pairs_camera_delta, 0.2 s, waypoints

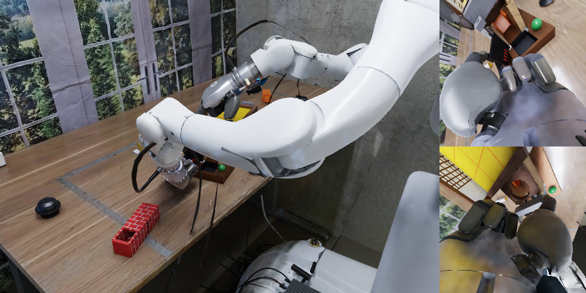R -14 -42 986, 0 88 48, 92 19 -35, 74, tips -79 -119 230, -81 -209 230, -38 -144 129, -10 -143 128, 2 -156 117. L -98 14 995, 46 -40 79, 1 89 45, 20, tips -61 149 220, -61 179 222, -30 148 125, -9 148 127, 6 160 114. Camera 550, 0 -88 -48

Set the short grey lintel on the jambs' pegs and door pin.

R: position x=+1 y=+3 z=+2 rotation rx=+0.1 ry=-0.1 rz=+0.0 grip=-15 thumb thumb_x=+0 thumb_y=+0 thumb_z=+0 middle middle_x=+0 middle_y=+0 middle_z=+0 | L: position x=+0 y=+0 z=+0 grip=-14 thumb thumb_x=+0 thumb_y=+0 thumb_z=+0 index index_x=+0 index_y=+0 index_z=+0
